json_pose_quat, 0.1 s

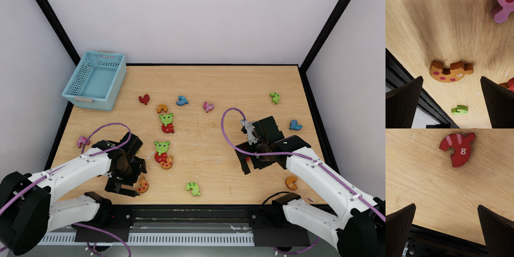R 180 -230 79, 34 15 -93, 38 -92 0, 88. L 122 195 29, -1 0 -100, 98 -20 -1, 82. Camera -119 -3 849, 50 0 -86, 0 -100 0
{"right": {"position": [0.180, -0.230, 0.079], "rotation": [0.039, -0.963, -0.191, -0.187], "gripper": 0.088}, "left": {"position": [0.122, 0.195, 0.029], "rotation": [0.002, -0.775, -0.632, 0.004], "gripper": 0.082}}

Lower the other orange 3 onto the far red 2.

{"right": {"gripper": 0.089}, "left": {"position": [0.124, 0.195, 0.021], "rotation": [-0.007, -0.777, -0.629, -0.003], "gripper": 0.084}}
